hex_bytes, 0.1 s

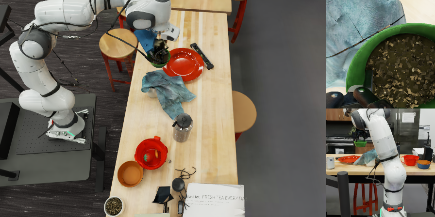R -21 832 716, -3 100 0, -45 -2 90, 74. Camera 1040, 0 89 45, 100 0 0

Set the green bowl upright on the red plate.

78187B84F7F480480100F
